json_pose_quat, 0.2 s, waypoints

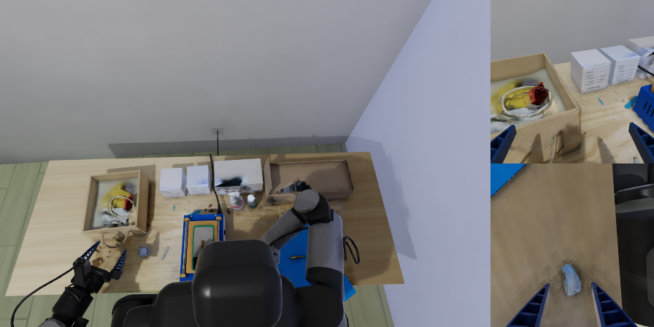R 139 -52 32, 0 1 -100, -98 17 0, 38. L 242 421 196, 91 -34 -25, -34 -94 3, 101. Camera 32 -46 1205, 45 -3 -89, -7 -100 -1
{"right": {"position": [0.139, -0.052, 0.032], "rotation": [0.002, -0.642, 0.766, 0.003], "gripper": 0.038}, "left": {"position": [0.242, 0.421, 0.196], "rotation": [0.116, 0.781, -0.129, 0.599], "gripper": 0.101}}

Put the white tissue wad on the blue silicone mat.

{"right": {"position": [0.138, -0.053, 0.024], "rotation": [0.000, -0.644, 0.765, 0.002]}}
